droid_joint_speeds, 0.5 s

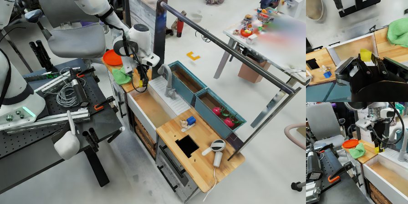R joints 13 42 -16 -116 21 155 -5, 570 -57 124, -3 -3 -100, 22 97 -3, 41. Camera 245 -728 927, 30 52 -80, 87 -50 1

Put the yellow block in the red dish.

[0.30, -0.06, 0.13, 0.01, -0.17, -0.05, 0.03, 0.99]
